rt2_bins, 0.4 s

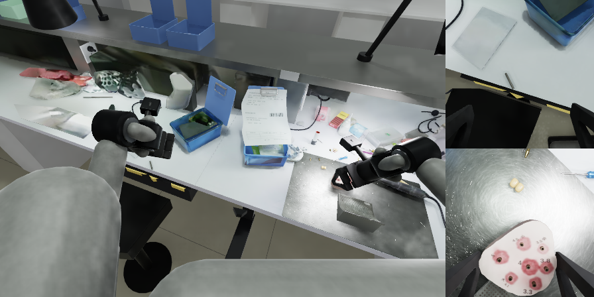R 480 -324 41, 39 16 -91, 36 -93 -1, 71. L 510 263 160, 61 10 -79, -6 -98 -18, 89. Base. Camera 65 61 605, 70 0 -72, 0 -100 0

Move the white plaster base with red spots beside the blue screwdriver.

0 146 107 128 126 130 127 75 128 128 128 128 128 128 3 128 128 128
